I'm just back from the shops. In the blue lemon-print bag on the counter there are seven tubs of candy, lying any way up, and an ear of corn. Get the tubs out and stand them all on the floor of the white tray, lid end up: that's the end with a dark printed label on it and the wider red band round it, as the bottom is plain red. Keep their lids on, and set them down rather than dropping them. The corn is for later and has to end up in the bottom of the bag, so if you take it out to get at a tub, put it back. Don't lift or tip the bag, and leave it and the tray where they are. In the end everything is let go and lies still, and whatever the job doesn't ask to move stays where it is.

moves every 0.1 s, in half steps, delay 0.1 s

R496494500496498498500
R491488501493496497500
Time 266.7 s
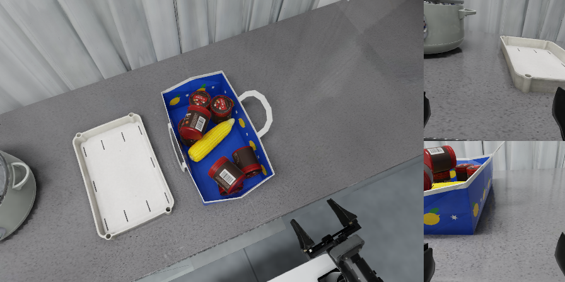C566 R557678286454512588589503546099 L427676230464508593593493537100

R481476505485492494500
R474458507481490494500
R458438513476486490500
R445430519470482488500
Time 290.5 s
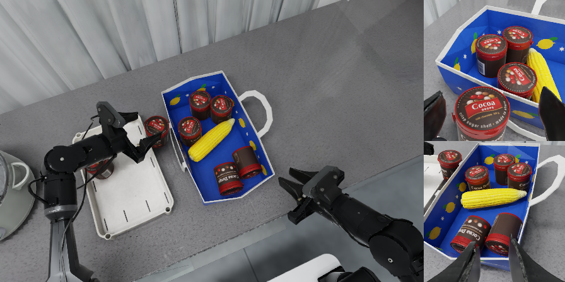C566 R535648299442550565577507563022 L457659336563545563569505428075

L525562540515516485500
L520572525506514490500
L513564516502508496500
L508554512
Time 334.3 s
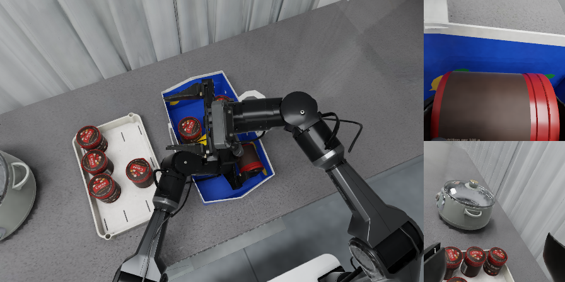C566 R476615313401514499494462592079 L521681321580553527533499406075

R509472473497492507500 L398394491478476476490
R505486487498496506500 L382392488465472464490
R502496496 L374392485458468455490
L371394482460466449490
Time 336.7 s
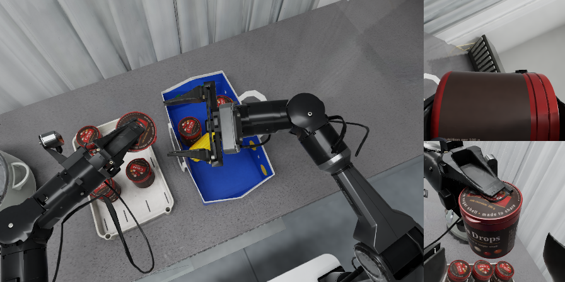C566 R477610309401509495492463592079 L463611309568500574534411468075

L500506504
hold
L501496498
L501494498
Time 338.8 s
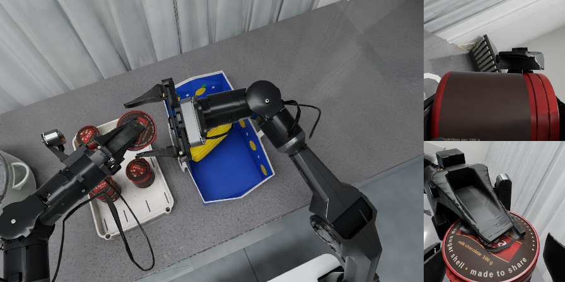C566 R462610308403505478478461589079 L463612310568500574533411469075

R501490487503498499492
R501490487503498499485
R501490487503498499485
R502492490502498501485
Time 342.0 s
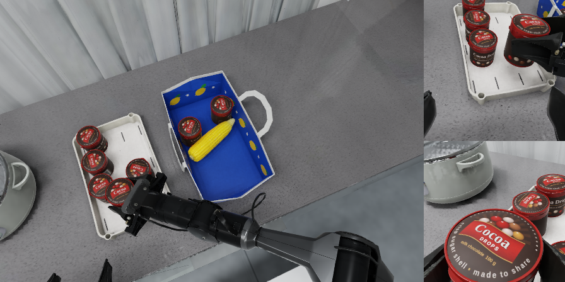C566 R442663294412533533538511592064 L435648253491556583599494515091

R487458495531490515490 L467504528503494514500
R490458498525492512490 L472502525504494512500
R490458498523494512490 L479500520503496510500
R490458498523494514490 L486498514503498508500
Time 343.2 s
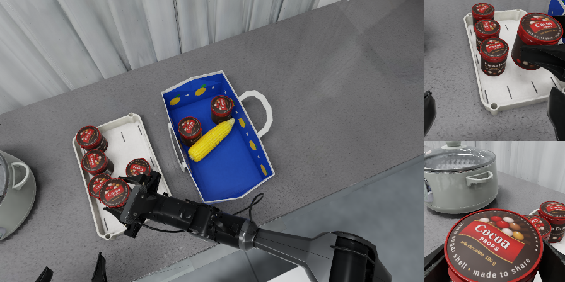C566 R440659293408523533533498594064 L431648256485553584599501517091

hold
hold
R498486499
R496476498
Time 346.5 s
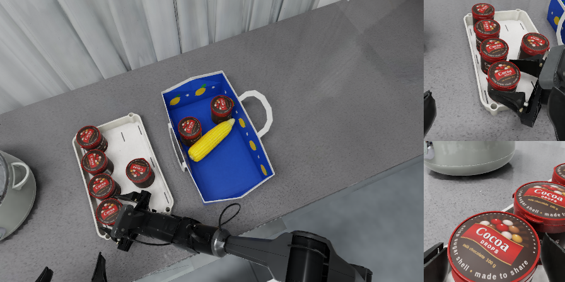C566 R431682287410533529531501595074 L431648256485553584599501517091

R525412538479508494500
R553428571480508481500
R574444595483506472500
R592464609486500464500
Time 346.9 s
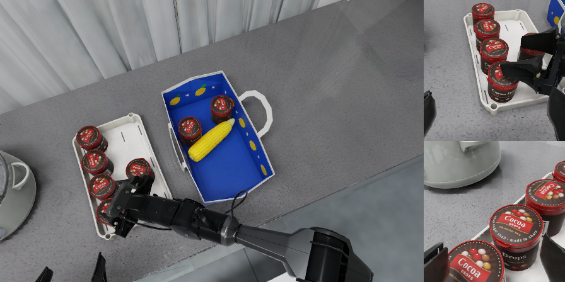C566 R436670296415543529536509593074 L431648256485553584599501517091

R601478612486496464500
R607492608486490466500
R607500602484486470500
R608504596486484477500
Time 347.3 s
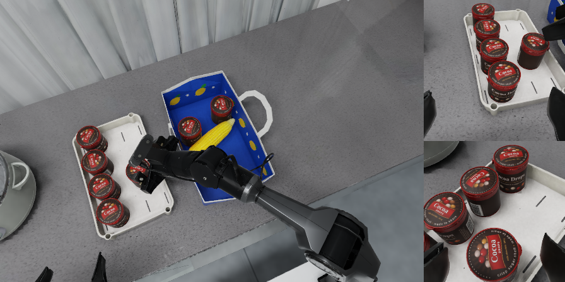C566 R454665317424561525537508593074 L431648256485553584599501517091

R607510591484482481500
R598516583493476484500
R591522574502470486500
R569530554510466487500
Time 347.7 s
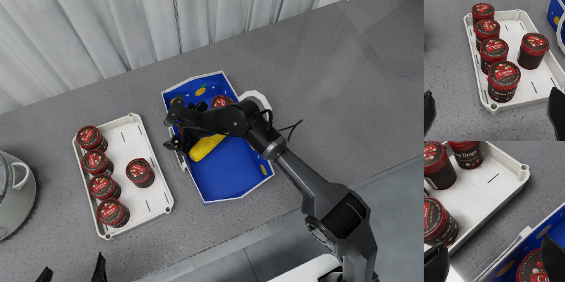C566 R473665336430569519531506595074 L431648256485553584599501517091

R551534538514464486500
R528528516510470491500
R516520504507474494500
R502512490498482499500
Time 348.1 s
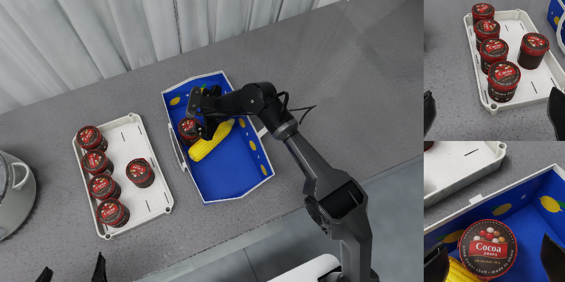C566 R483669346434573517517493598074 L431648256485553584599501517091

R496506483493488501500
R491506479490492503500
R489504478490494504500
R489504478490494504500
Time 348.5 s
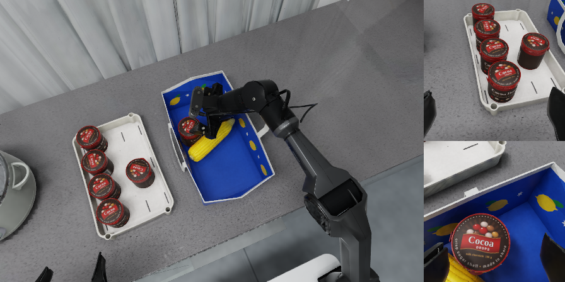C566 R485670347434573517513490599074 L431648256485553584599501517091

R489504478488494504500
R493506480490494503500
R495506487493496501500
R496502494
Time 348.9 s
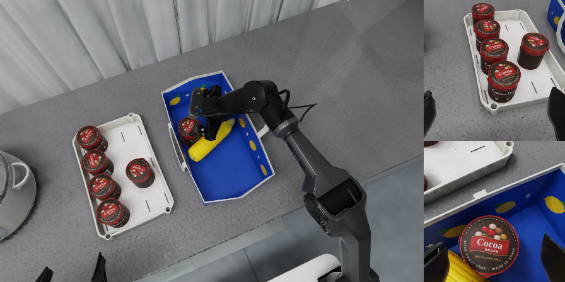C566 R484670345433573513512493599074 L431648256485553584599501517091

R500504496
hold
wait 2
R492510503498504495500
R486518507497510492500
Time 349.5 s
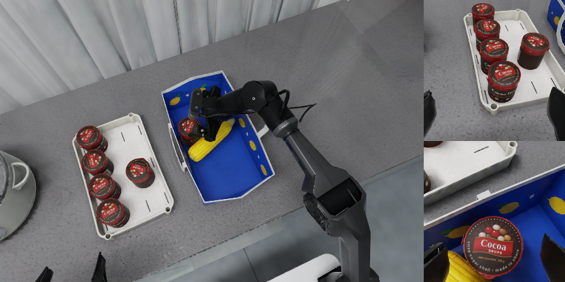C566 R483670344432573511511495599074 L431648256485553584599501517091

R480544507494510489500
R476564505492508488500
R479566504495504491500
R485558505498504495500
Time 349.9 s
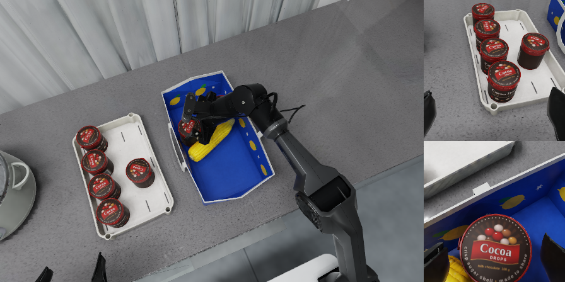C566 R481678344437577510514499599074 L431648256485553584599501517091

R491532505
R496512505
R497500503503500499492
R497496503504500500492
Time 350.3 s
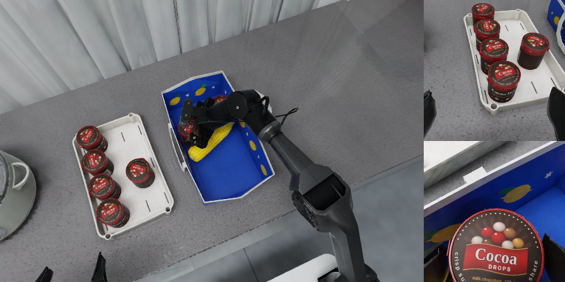C566 R480685345439578509516501599072 L431648256485553584599501517091

R497496503504500500485
R497496501504500500485
R497496501503500499485
R497496501502500501492
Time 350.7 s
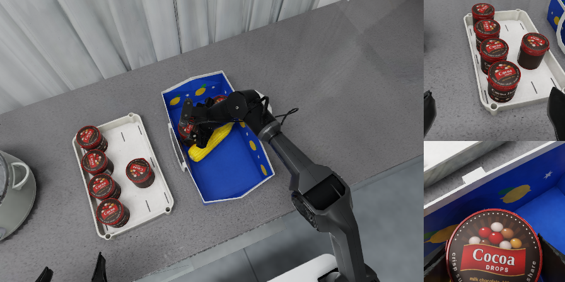C566 R480685345439578509516501599064 L431648256485553584599501517091

R499496502502500501492
R492466503508500507492
R487436505513500516490
R489418506515500517490
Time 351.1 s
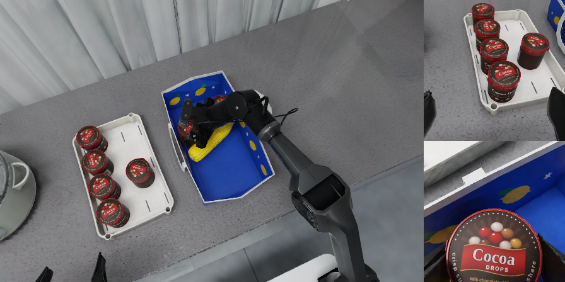C566 R479684345438578510516500599064 L431648256485553584599501517091

R491406505513502516490
R500400506519508508490
R509396504523514501490
R523384490544510481490
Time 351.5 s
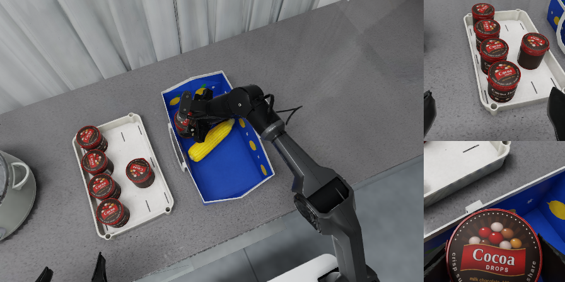C566 R478673347435574518517492598064 L431648256485553584599501517091

R534370481564502464490
R517372448555504471490
R495382418538508485490
R460422391502518512490
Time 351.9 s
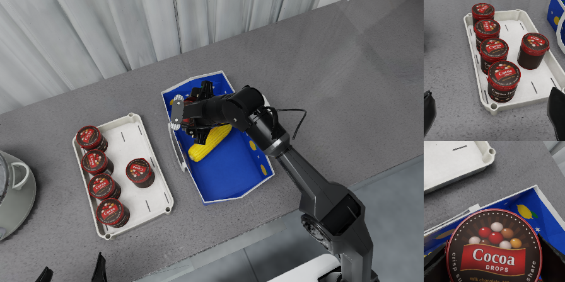C566 R480655340448576538513463592064 L431648256485553584599501517091

R436460377476526527490
R422504373455532531490
R417528375446534532490
R426552396454532522490
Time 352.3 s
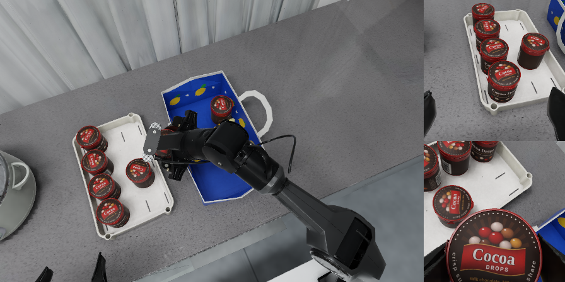C566 R469651316444577532526480594064 L431648256485553584599501517091

R433566416462530513490
R442558446482522508490
R450550469495514507490
R464534494507508505490
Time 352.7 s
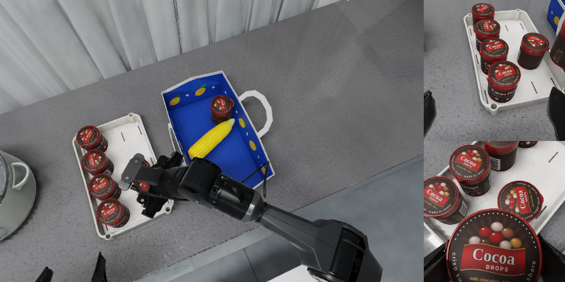C566 R459662298444580522539503592064 L431648256485553584599501517091

R471520508511506505490
R482504517511504505490
R487496521510504506490
R494494521509504504490
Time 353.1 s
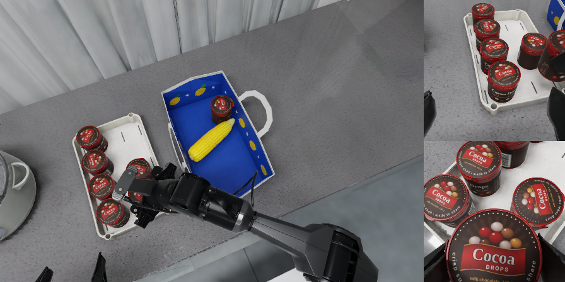C566 R455666295445580523541503591064 L431648256485553584599501517091

R494492521509504504490
R494492521509502504490
R494492519509502504490
R495492517507502503490
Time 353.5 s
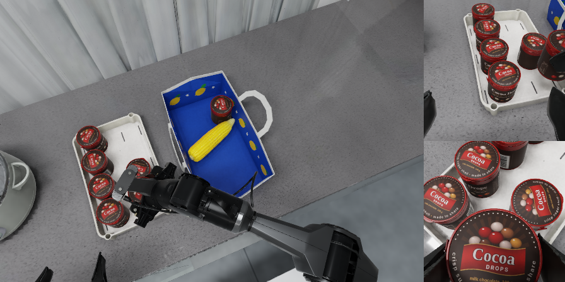C566 R455666296444579524542502591064 L431648256485553584599501517091

R497494514
R499496508
R498494506
R498494504
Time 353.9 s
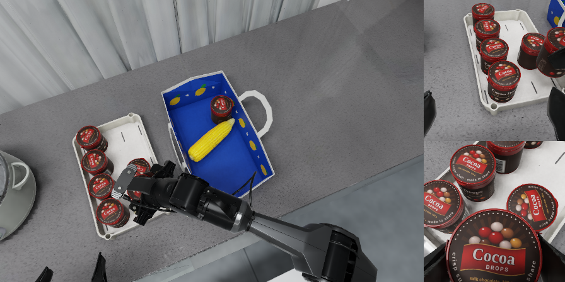C566 R455666297444579526542500591064 L431648256485553584599501517091

R501496503
hold
hold
R504516502
R504534500499500497490
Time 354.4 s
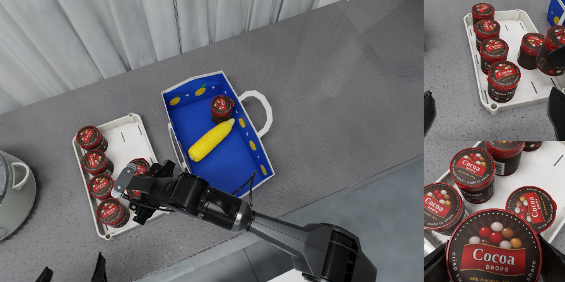C566 R454666297443578526542500591064 L431648256485553584599501517091

R505560498
R505574498
R503574499
R500568500501500503490
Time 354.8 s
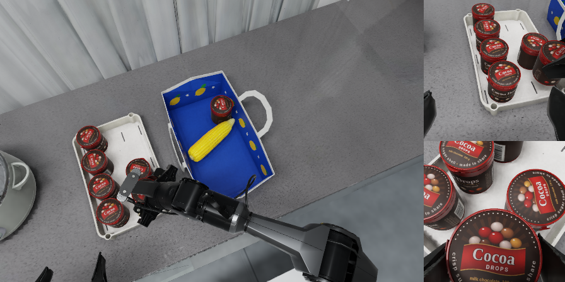C566 R455676297445579526542500591064 L431648256485553584599501517091

R500550500
R498538499
R500520500499500502514
R500512500500500500506
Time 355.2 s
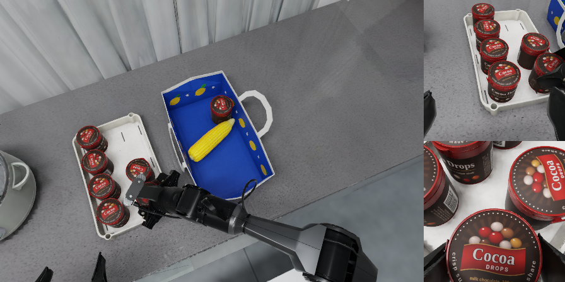C566 R455684298443578527542500591066 L431648256485553584599501517091

R503510499
R506514496
R508514497
R506514496
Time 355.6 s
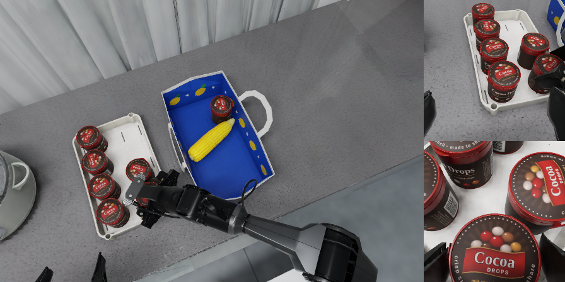C566 R454683298442577527542500591070 L431648256485553584599501517091

R506514496
R509502495498500495500
R511490494497500492500
R512462498494506498500
